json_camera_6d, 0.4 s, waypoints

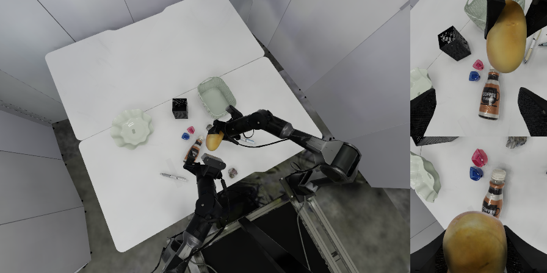R 44 -9 754, -65 23 72, 73 43 53, 49. L -13 81 675, -12 -55 83, 87 34 35, 88. Camera 924, 2 -24 -97
{"right": {"position": [0.044, -0.009, 0.754], "rotation": [0.186, -0.873, 0.451, 0.733, 0.429, 0.527], "gripper": 0.049}, "left": {"position": [-0.013, 0.081, 0.675], "rotation": [0.474, -0.765, -0.436, 0.872, 0.340, 0.353], "gripper": 0.088}}

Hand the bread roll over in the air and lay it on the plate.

{"right": {"position": [0.035, -0.008, 0.754], "rotation": [0.164, -0.881, 0.443, 0.729, 0.411, 0.547], "gripper": 0.008}, "left": {"position": [0.025, 0.069, 0.684], "rotation": [0.528, -0.716, -0.456, 0.847, 0.402, 0.348], "gripper": 0.086}}
